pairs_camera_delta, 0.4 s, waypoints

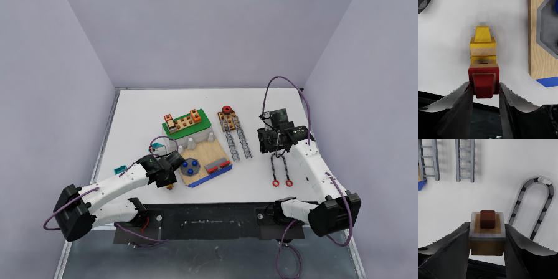R 244 36 893, -13 5 99, 97 -21 14, 31. L -183 181 913, -11 15 98, 94 -30 15, 31. Camera 950, 1 -51 -86

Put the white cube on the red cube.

R: position x=+0 y=+0 z=+0 grip=-14 | L: position x=+1 y=-2 z=+1 rotation rx=+0.1 ry=+0.3 rz=+0.1 grip=-14
